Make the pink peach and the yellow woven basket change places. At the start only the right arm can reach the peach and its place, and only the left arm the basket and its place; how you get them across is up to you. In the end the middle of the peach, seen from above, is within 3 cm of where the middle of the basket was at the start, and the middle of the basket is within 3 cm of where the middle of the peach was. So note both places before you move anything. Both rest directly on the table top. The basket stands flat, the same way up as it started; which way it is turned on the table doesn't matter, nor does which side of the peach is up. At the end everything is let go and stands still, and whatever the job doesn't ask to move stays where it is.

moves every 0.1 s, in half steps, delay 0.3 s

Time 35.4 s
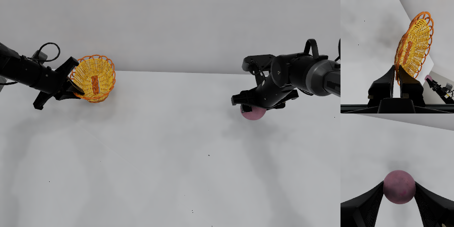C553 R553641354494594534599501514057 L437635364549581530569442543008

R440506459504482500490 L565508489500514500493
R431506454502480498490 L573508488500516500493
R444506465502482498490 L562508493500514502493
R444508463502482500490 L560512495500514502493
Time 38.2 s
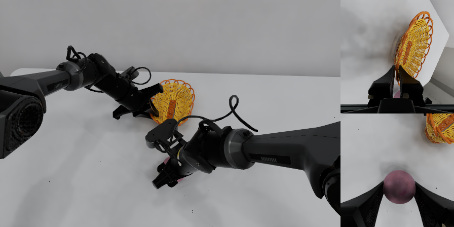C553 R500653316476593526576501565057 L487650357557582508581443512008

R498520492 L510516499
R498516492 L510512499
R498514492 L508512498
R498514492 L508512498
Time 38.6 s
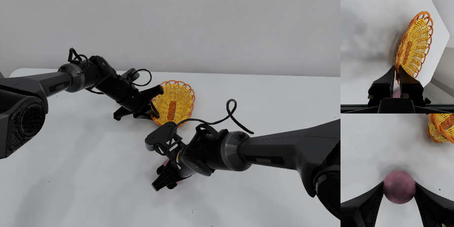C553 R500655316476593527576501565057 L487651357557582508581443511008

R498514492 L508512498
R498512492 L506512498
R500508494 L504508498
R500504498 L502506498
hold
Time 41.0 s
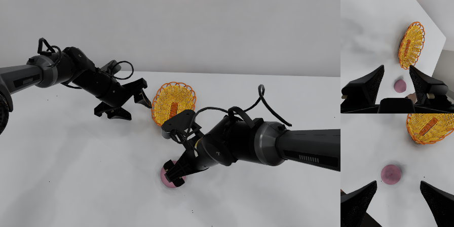C553 R509643315475593526581506558091 L475640353553584514583446512065

R549482515487526511500 L459486440513520523500
R549482521487528513494 L479490441513524523505
R552478531487532517494 L499494438513530523505
R554474543485536519491 L519496437515536523506
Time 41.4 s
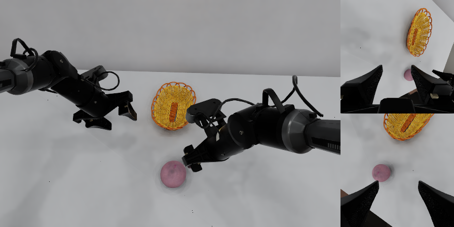C553 R518641318474594524589514543084 L466637341544589513589455502072

R555472549485538521494 L529498440515540521500
R547476558485536523491 L537498450515540521506
R539482560483534525493 L542498456515540521500
R522486569483532527489 L544500462515538519506
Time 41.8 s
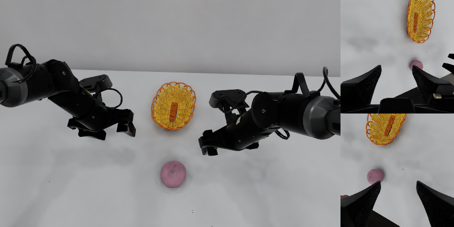C553 R527638324471593522594524525075 L467636331536593512593466485079

R508486578483528527491 L544500468515536517500
R499490560487520521495 L531500478513526513500
R479492555485516521490 L529498482511522511500
R463494556483514523491 L531498486511522511500
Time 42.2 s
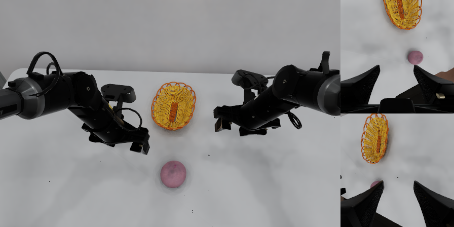C553 R533636335463590523593537504062 L475636323529595511589478461086

R453492563483514525495 L537498486513522511500
R447494557483512525493 L543500488515524509507
R446496549485508521493 L544502490513524509507
R448496537487504519500 L542504494511522509500
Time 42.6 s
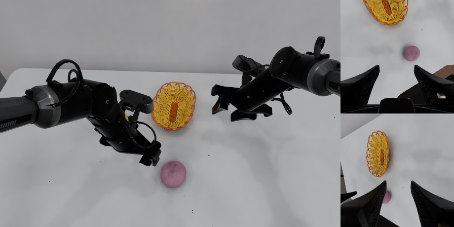C553 R530635347456587521588546492051 L481636318524596512583486447087

R455496524491502515500 L532502498508516508500
R459496516493500512500 L528504499508514506500
R465496512493500510500 L526506497506512506500
R468496510494500508500 L526506499506512506500
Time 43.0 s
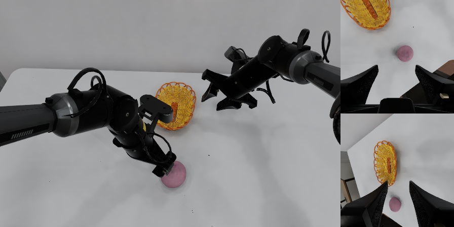C553 R523636356449584519583554484045 L488636316522597514576493435094

R472496507494500508500 L524504501506510504500
R476494505494500506500 L518502503506508504500
R478496503494500506495 L516504503506506504500
R480498501496498506495 L516508505506504502500
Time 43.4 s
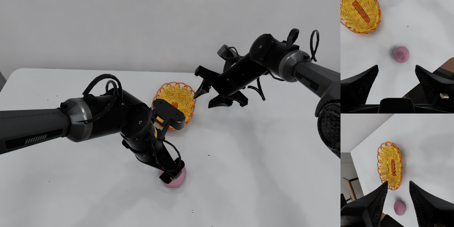C553 R518637359446582517580557482045 L492637314520597515571496429094

R480502501496498506500 L516510505506504502500
R482500501496498506500 L514508507504504502500
R486496499496498504500 L510504507
R490492497 L506500508
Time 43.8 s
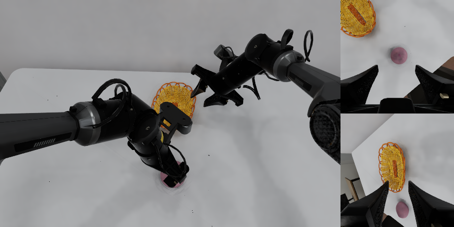C553 R516638361445582517579558481040 L494638313519597516568499427094

R492490494 L502498508
R494490494 L502498508
R494490494 L502498506
R494492496
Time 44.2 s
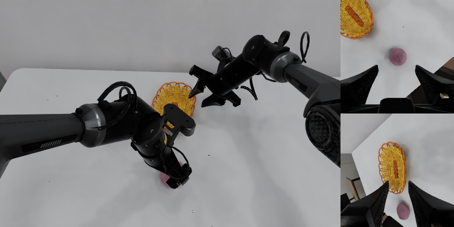C553 R515639361444581516579558480040 L496639313519597516567499426094

R494492498
R496496500
hold
hold
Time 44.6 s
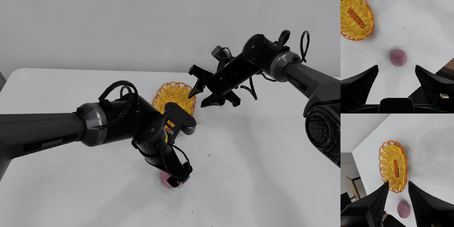C553 R514639361443581515579559480040 L496639314519597517567500426094

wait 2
R504524496502502500500 L504524500
R506546494502504500500 L510548499
R500566496 L512566503
R494570504 L512576505
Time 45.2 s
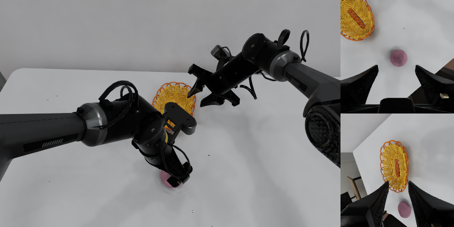C553 R514638360443581514578559480040 L496639314519597517567500426094

R486564509 L508568508
R480554507 L506558506
R482540507502498500500 L504542504
R485528511 L504532504
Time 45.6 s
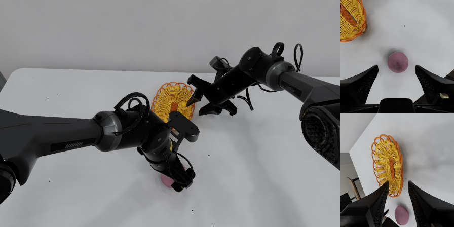C553 R513647359442580515578559479040 L498649315519597517567500426094

R493514512 L502520502
R499506510 L500510502
R500502508
R500502508
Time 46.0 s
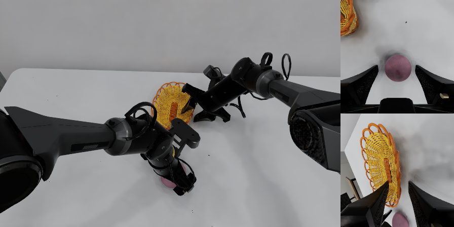C553 R510654359442580513578559479040 L499656315518597517567500426094

R502502508506500498460 L500500502502502498460
R502502508506500498460 L500500502502502498460
R502502506504500500474 L498502500502502500466
R502502502502500500490 L496502498502500500485
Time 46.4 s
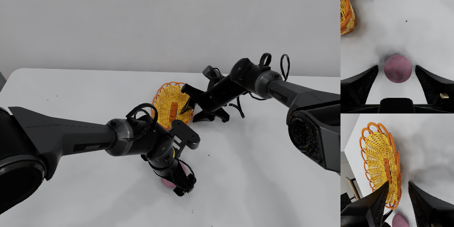C553 R510654359442580513578559479033 L499657316518597517567500426087

R502502502502500500490 L496502498500500500491
R502504500500500498490 L496500498500500500491
R504504498 L496500498500500502491
R504488498 L496488498
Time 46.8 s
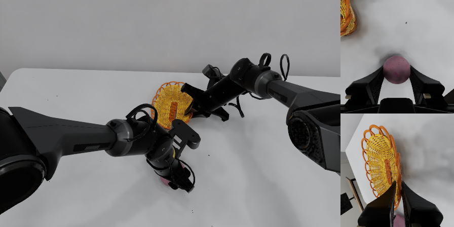C553 R510654360442580515578560480010 L500657316519596518566500425055

R504474498 L498474498
R502450498 L498456496
R502430496 L500438498
R500424496 L504434500
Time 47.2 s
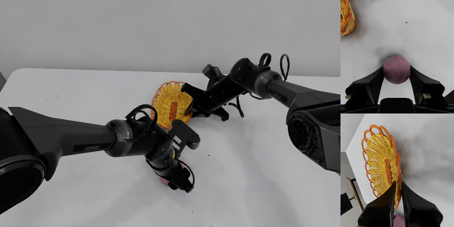C553 R510654360442580515578560480010 L499656316519597518566501425055

R498424494 L506436504
R498446496 L508454504
R500466496 L508472504
R498480496 L508482504
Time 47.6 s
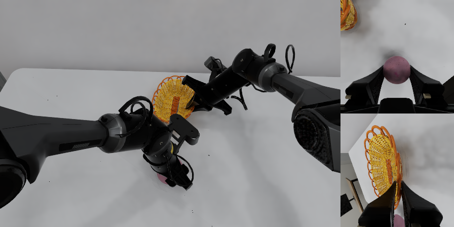C553 R511646361443581516578559480010 L498650315518597517566501425055

R500484496 L508484504
R498484496 L508484504
R498484496 L510484503
R498484498 L508486504
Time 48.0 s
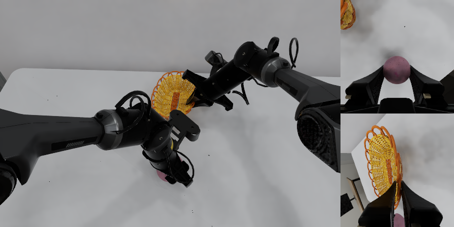C553 R511643361443581516578559480010 L498647315517597517566501425055

R500488498 L506492504
R500494500 L502496502
hold
hold
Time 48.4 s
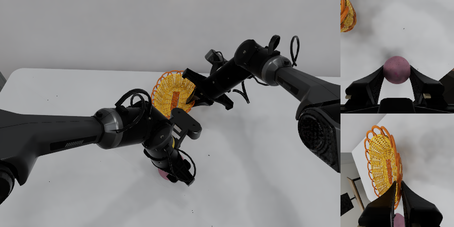C553 R510641360443581515578559480010 L499645316518597518566501425055

hold
R520498503500504502491 L475496517500492500490
R542494504500508502491 L452492535500484500490
R542494504500508502491 L448492535500484500490
R552492507500512502491 L436496537498480500490
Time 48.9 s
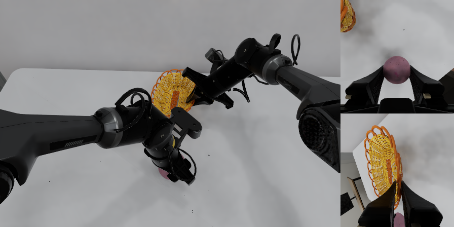C553 R510640360443580516578559480010 L499645316518597518567501425055

R559492509500512502491 L428500538496480502490
R565492509500514502491 L422500542496476502490
R548496507502510502491 L441502527496482502490
R548496507502512504491 L441502527496482500490
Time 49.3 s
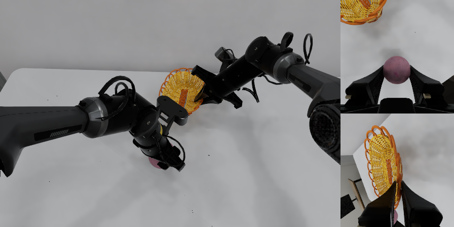C553 R517639361443581517577559477010 L492642323518596521573502432055

R555496509502512504491 L438502531496480500490
R563494513502514504491 L426502540496478500490
R551496513502512502491 L443504527496484500490
R553498511502512502491 L445502529498484500490
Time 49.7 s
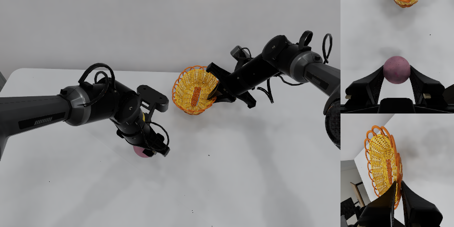C553 R526638361444580520575560472010 L482641329515596523581502441055

R555500509502514502491 L442500535498482500490
R563500509502516504491 L430498546498478500490
R551500509502512502491 L448498535498482498490
R553500511504514502491 L448502535498482498490
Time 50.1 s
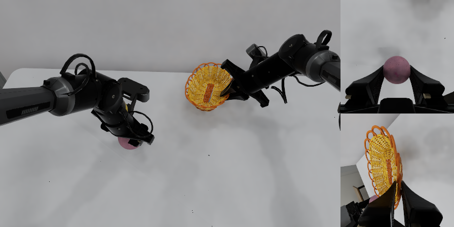C553 R535637363445580524573560467010 L472641335512597523587502450055

R557500511504514502491 L442506537496482500490
R567500513504516502491 L432506546496478500490
R553500511504512502491 L446510533496484500490
R553502511504514502491 L446514531496484500490
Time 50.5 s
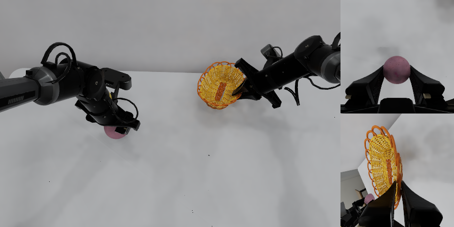C553 R543637364446579528570561463010 L463639342510596525592502460055

R557502511504514502491 L440514537496482500490
R567502513502516502491 L432514544496480498490
R553502511502514502491 L448512531496484498490
R553506511502514502491 L448514531496486498490
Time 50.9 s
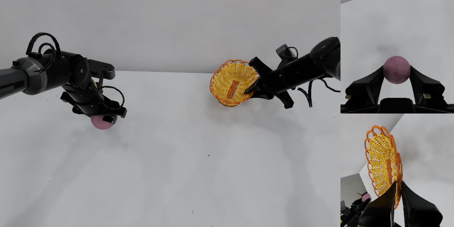C553 R552637365447579532567561459010 L453638348506596526595502470055

R557508511502514504491 L442514537496484498490
R567510513504516504491 L432516546496482498490
R553510511502512502491 L448516531496486500490
R553514511502512502491 L446516531496486500490
